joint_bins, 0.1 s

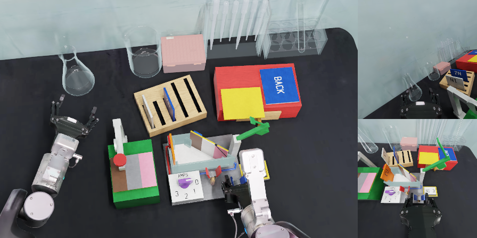R joints 3 32 -39 -123 61 38 -60, 401 -114 82, 74 9 -66, 11 -99 0, 42. L joints -11 35 25 -81 -15 -8 2, 579 251 128, 96 -26 -8, -27 -89 -36, 69. Camera 96 35 1084, 42 -2 -91, -4 -100 0

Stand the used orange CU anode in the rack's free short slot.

125 129 129 122 130 130 124 156 128 128 128 128 128 128 128 255
